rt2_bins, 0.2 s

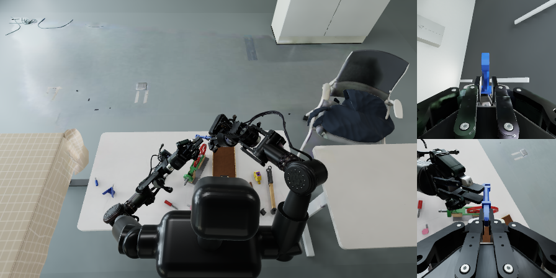R 426 -4 401, 44 47 -77, 87 -44 22, 8. L 439 47 367, 52 -71 47, 11 61 79, 19. Camera -134 13 1267, 54 -1 -84, 1 -100 2

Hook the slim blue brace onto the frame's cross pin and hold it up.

0 128 128 128 128 128 128 255 129 126 129 127 128 128 201
